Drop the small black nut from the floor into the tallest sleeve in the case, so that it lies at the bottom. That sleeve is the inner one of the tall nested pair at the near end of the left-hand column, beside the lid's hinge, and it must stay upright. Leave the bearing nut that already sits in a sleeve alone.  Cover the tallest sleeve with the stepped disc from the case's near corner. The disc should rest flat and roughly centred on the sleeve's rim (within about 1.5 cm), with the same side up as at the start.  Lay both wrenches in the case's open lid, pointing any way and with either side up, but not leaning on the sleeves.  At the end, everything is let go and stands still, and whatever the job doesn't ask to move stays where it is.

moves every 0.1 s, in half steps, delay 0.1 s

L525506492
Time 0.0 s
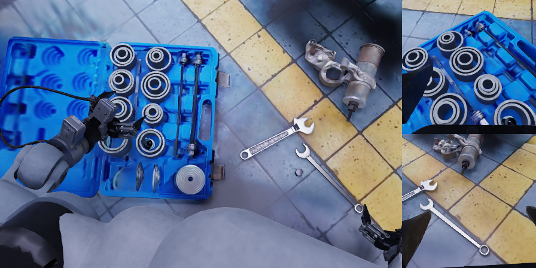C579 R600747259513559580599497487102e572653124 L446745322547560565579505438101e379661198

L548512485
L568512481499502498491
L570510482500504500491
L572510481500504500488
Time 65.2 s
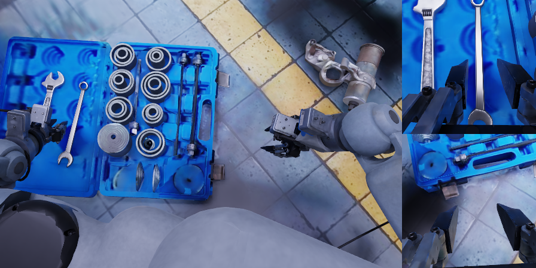C579 R526741295451586513524499597045e607676208 L392768315507586551599502483030e359619260

hold
hold
hold
hold
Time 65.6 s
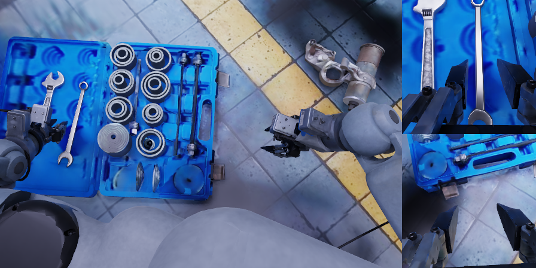C579 R526741295451586513524499597045e607676208 L392768315507586551599502483030e359619260

done
